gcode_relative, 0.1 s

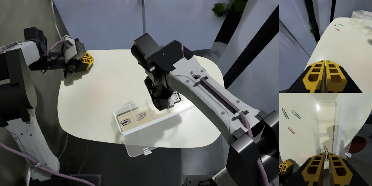R 240 -54 112, -2 -1 -100, -93 -38 2, 7. L 408 176 22, 23 -87 -43, -97 -26 1, 0. Camera 1 -2 853, 33 1 -94, 0 -100 -1

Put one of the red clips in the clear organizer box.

T1 G91 G1 X1.2 Y3.0 Z-9.3 A-0.1 B0.1 C0.0 S0.0
